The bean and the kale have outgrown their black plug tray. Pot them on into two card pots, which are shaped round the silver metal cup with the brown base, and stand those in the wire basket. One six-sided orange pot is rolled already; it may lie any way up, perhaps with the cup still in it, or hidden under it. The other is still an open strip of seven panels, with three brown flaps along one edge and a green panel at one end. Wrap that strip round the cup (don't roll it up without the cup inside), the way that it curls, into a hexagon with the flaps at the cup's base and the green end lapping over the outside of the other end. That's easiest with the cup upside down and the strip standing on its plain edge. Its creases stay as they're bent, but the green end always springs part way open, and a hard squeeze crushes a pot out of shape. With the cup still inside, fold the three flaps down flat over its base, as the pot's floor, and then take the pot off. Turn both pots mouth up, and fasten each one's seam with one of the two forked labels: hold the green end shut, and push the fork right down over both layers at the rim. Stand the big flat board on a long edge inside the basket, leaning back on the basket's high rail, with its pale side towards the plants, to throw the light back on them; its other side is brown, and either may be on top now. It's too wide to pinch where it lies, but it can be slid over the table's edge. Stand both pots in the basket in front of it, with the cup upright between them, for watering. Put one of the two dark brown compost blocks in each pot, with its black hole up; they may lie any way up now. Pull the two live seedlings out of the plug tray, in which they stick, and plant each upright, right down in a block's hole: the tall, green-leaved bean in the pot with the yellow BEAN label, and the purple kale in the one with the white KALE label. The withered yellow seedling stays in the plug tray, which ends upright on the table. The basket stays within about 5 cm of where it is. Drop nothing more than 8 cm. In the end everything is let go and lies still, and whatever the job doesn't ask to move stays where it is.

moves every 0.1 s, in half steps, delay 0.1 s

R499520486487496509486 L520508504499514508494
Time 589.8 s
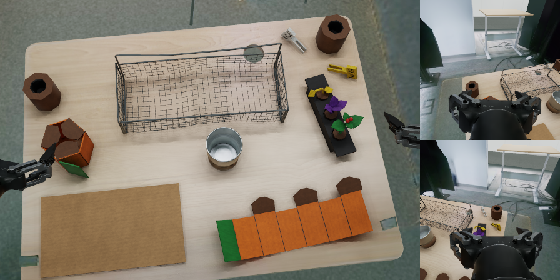C571 R586711344473558577594498534102e635661200 L420706323517555582598495483102e395657174

R496540474475492516486 L542516506497528516493
R505550470471490516483e545444536 L550522506494534520488e426426562
R505548470470490518490e554430545 L547522508496536520491e424418572
R507554466469490515488 L548524506496536520494
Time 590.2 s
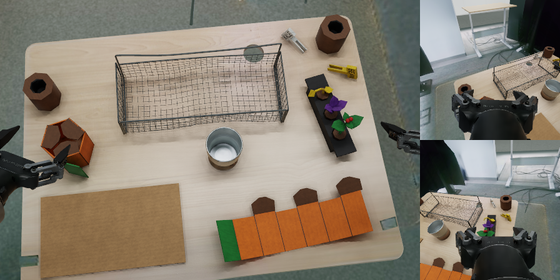C571 R583718339461565565591516539086e640655205 L428708325526559577593505465093e385648183

R507554466469490515491 L546528504494534520500
R505552468468490517487e539438564 L548522506496534520492
R507550470468490517491e542424578 L548522506496534520493e453406608
R509556467469490513488 L548522506494534518487e455322671
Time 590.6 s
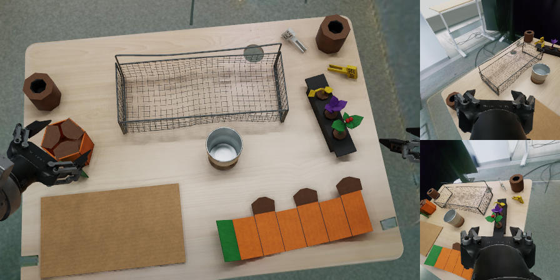C571 R582726333448570549585535540074e647646213 L436712326534564569582515445087e375637197

R509556467469490515492 L544524506494534520491
R507552468468490517488e513470581 L532528503496534524494
R511552471469492515491e503506564 L548530500494536520500e532416639
R511552471471490516487 L548524506496534520493e538442620
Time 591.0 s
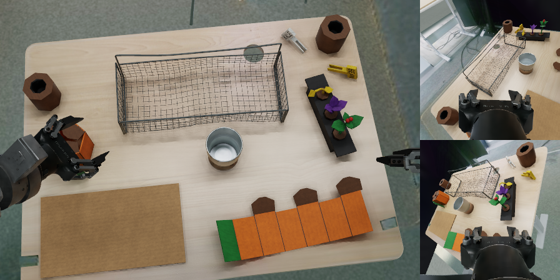C571 R580736325435571528575554537060e651637229 L446716327540571557564523426075e371604232

R502550474470492520491 L547520510496534520493
R502548478470494520488e486532567 L547520508496536520487
R506550476471492516492 L545520512496536520491
R508550475471490516488 L545522510496534520494
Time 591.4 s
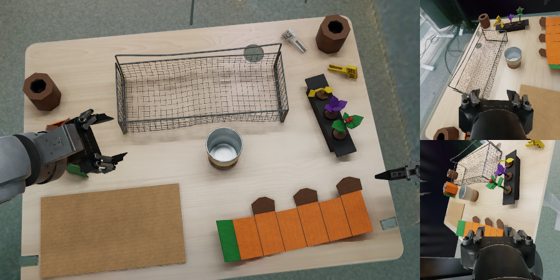C571 R580747316424564505563573527044e648647241 L457721328543580543536528411064e381593257

R504552474471490516491 L545522510498534520500
R506554474471490516487 L547520510498534520492
R506552472468490517491 L545520510496534520493
R507536487481496508494 L547520512496534520487
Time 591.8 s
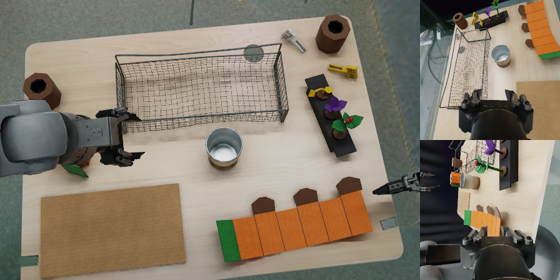C571 R579755309416552485550585515030e643654255 L467725330540586530509529405057e394589274

R508518505e489498529 L545520512496534520491
R508502505e504480520 L547520512496534518494e569498560
R508502499 L545520514498534518500e572502554
R506502499 L545520514498534520493
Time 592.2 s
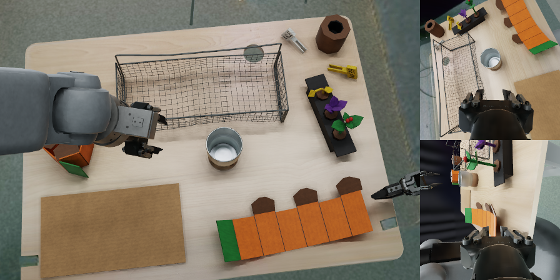C571 R579758308415549482548587511027e639656262 L476729331534592518482525405047e409587287

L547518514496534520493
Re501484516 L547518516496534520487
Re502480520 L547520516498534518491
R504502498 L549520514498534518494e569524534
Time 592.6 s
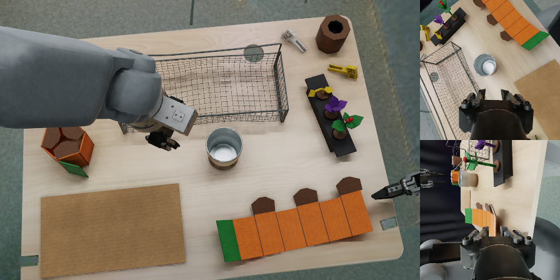C571 R580759308415549482548587510027e639655263 L485733333524597508456518412036e425588297

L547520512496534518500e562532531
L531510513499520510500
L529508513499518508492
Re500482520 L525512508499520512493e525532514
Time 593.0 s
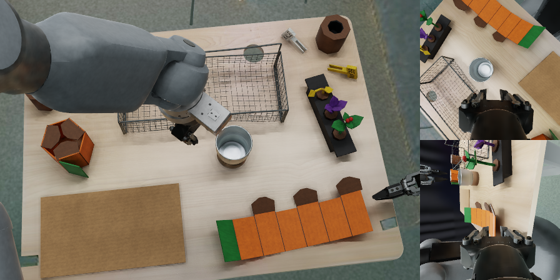C571 R580759308415550482548587511027e639654265 L493737335515599502438511423031e437592302

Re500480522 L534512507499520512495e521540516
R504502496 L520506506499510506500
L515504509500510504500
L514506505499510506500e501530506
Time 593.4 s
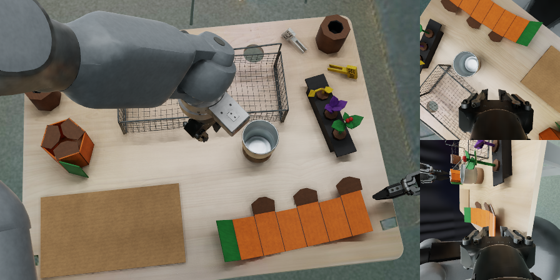C571 R580759308415550482549587511027e639652267 L498738336508600500429506430026e441597305

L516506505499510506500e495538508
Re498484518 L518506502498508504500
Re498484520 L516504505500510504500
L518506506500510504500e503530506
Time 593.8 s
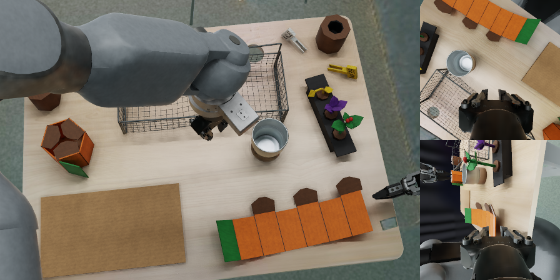C571 R580759308415549482548587511027e639651268 L500740336504600499424502436026e442602306

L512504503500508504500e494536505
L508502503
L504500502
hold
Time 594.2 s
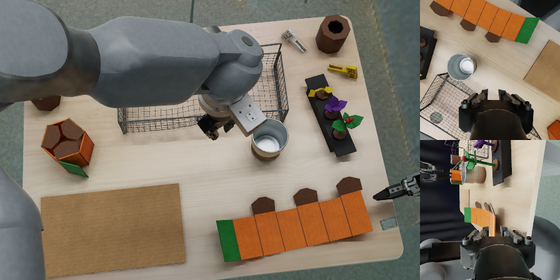C571 R580759308415550482548587511027e639650269 L503740337502600498421501439026e443606307

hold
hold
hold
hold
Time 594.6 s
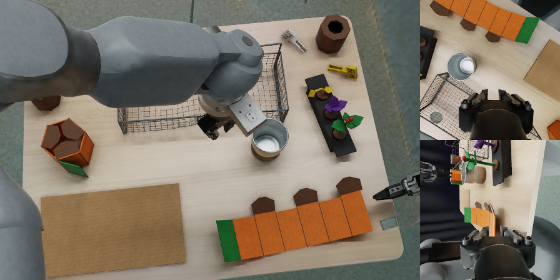C571 R580759308415550482548587511027e639650269 L503740337502600498421501439026e443606307

R474516496 L520502504500484498500
R449532490500504500500 L538504505499470494500
R455522486 L530502503499480494500
R471512487 L530502505501478494500e488534501
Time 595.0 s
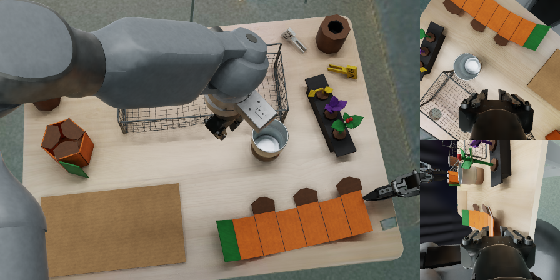C571 R575762307415550484549587510027e638652270 L506741337504600498428502430026e443609307

R480512496 L540502505501468492500e490542501
R484508495e493500515 L550506502499464490500
R492502495e494494518 L548504506501464490500
R502502496 L548504506501464492500
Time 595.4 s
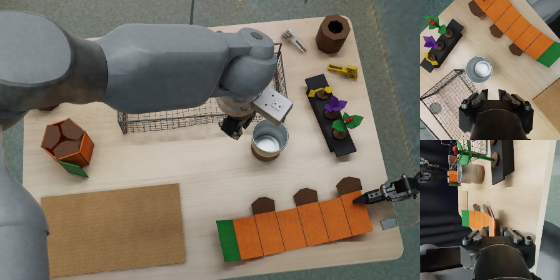C571 R571764307415549484549587510027e637653270 L514741338510600500446506416026e442616307

L550504502499464492500
L550506504499464490500
L548506506501464490500e520512502
Re495492514 L538530503501476494500e534508505
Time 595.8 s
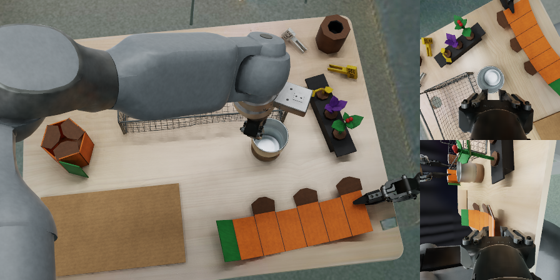C571 R571764306415550483549587510027e637652271 L523742339515599503467508406026e443622307

Re495492516 L523548508502490498500
L506540504
L504536502e530502503
L508534505e538496503
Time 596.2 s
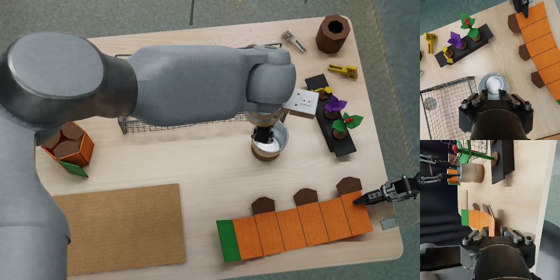C571 R571764306415550483549587510027e636651273 L528750339518598505479509403026e449626308

L502538504
L499530506
Re494492518 L502526502
Re492490519 L502516502
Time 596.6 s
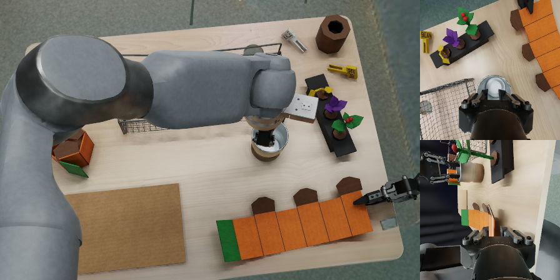C571 R572764306415550483549587510027e636651273 L529756340517598505479509403026e454627308

L502512502
L502512502
L504516498
L504516500
